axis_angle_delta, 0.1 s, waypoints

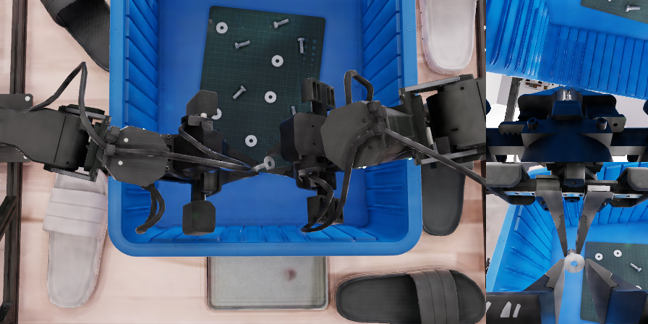R -79 -38 242, -14 73 -67, 98 2 -17, 20. L -86 -3 214, -8 -90 -43, 98 0 -18, 10. Camera -118 -7 861, 6 2 -100, 0 -100 -2

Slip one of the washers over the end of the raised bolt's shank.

right position: 0.1 0.0 -0.1; gripper: 0.0
left position: 0.0 0.0 0.0; rotation: 0.97 0.23 -0.02 0.7; gripper: 0.0
